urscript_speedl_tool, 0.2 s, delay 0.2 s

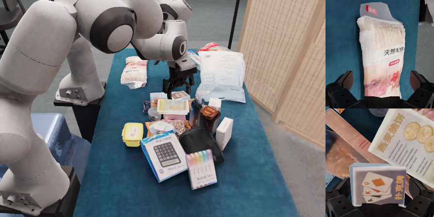R 77 719 860, 8 98 -18, -89 -1 -45, 85. L -76 677 1103, -56 83 -1, -83 -56 0, 85. Camera 770, 0 68 73, 100 0 0

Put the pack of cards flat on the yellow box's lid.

speedl(in_tool([0.000, 0.000, 0.000, 0.00, 0.00, 0.00]), a=5) # right
rq_move(0) # right
speedl(in_tool([0.000, 0.000, 0.000, 0.00, 0.00, 0.00]), a=5) # left
rq_move(0) # left
